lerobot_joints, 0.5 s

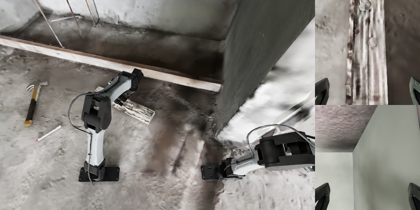R joints -97 95 82 -90 -55 78, 104 -584 231, 83 2 -56, 1 100 5, 98. L joints -23 123 101 -65 -35 -84, 426 232 102, 26 51 -82, 89 -46 -1, 98. Camera -140 12 910, 53 0 -85, -1 -100 -1
{"right_j1.pos": -97.3, "right_j2.pos": 94.8, "right_j3.pos": 82.2, "right_j4.pos": -89.6, "right_j5.pos": -55.2, "right_j6.pos": 78.3, "right_grip.pos": 100, "left_j1.pos": -22.9, "left_j2.pos": 122.6, "left_j3.pos": 100.8, "left_j4.pos": -65.4, "left_j5.pos": -34.6, "left_j6.pos": -84.4, "left_grip.pos": 100}

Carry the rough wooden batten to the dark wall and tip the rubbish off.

{"right_j1.pos": -97.3, "right_j2.pos": 94.8, "right_j3.pos": 82.2, "right_j4.pos": -89.6, "right_j5.pos": -55.2, "right_j6.pos": 78.3, "right_grip.pos": 100, "left_j1.pos": -23.0, "left_j2.pos": 123.8, "left_j3.pos": 90.2, "left_j4.pos": -53.7, "left_j5.pos": -34.6, "left_j6.pos": -83.3, "left_grip.pos": 100}
